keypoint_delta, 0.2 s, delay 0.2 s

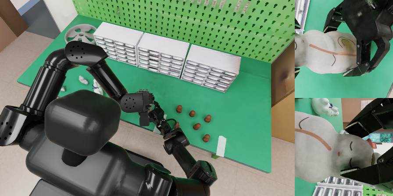R -21 935 494, -58 7 81, 81 -1 59, 96. L -14 838 490, 2 82 58, -100 3 0, 57. Camera 1040, 0 87 50, 100 0 0

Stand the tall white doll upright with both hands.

R486520495537488528474490478 L497521495537492508460496505
